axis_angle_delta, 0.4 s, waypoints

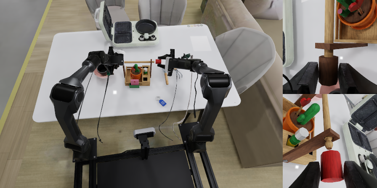R 451 -149 147, 52 76 -39, 70 -11 71, 28. L 461 109 151, 53 -31 -79, -82 7 -57, 24. Camera -188 3 885, 50 -3 -87, -7 -100 -1

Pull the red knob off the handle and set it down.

right position: -0.2 0.4 0.1; rotation: 0.46 0.30 0.83 1.4; gripper: 1.5
left position: 0.0 0.1 0.0; rotation: 0.93 -0.27 -0.24 0.1; gripper: 1.2
